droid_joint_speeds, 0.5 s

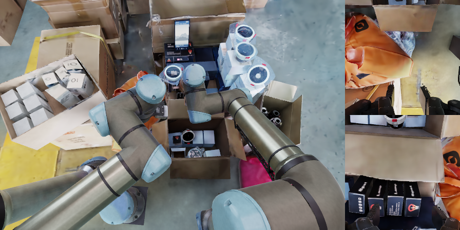R joints 106 -82 114 -144 -93 7, 528 26 470, 36 6 -93, -16 99 0, 73. L joints 43 -119 119 -79 -77 -144, 303 216 566, 3 29 -96, -99 -12 -7, 38. Camera 49 55 1268, 40 3 -92, 8 -100 1

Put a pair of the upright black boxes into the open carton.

[0.03, 0.26, 0.13, -0.39, -0.05, 0.13, 0.17, 0.00, 0.00, 0.00, 0.00, 0.00, 0.00, 0.57]
